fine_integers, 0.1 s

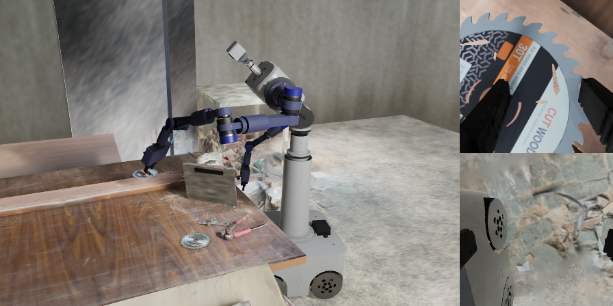R 227 -421 -327, 14 1 -99, -3 -100 -1, 82. L 795 263 113, 41 -27 -87, -54 -84 1, 42. Base. Camera 609 2146 867, -11 -93 -34, -99 11 0
22710,-42113,-32736,-31206,515,-2265,8200,79456,26346,11261,27850,-8106,7306,4225,0,0,0

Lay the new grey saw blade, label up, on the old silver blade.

22723,-42100,-32736,-31206,505,-2264,8200,79095,34761,10016,28994,-5846,7402,1965,0,0,0
